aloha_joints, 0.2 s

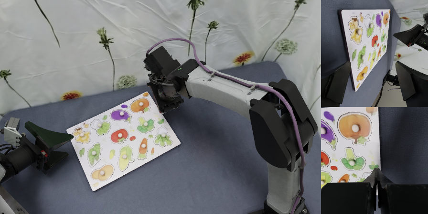R joints 27 114 85 -37 1 18, 390 -42 56, 37 18 -91, 18 -98 -11, 0. L joints 29 105 56 -24 64 -9, 338 261 77, 55 -72 -43, 12 -44 89, 87. Camera -11 74 805, 48 -13 -87, -27 -96 0
[0.510, 1.833, 0.971, -0.421, 1.110, -0.156, 1.00, 0.473, 1.992, 1.492, -0.647, 0.010, 0.306, 0.00]

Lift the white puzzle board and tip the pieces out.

[0.516, 1.846, 0.970, -0.428, 1.176, -0.166, 1.00, 0.483, 2.006, 1.483, -0.630, 0.023, 0.318, 0.00]
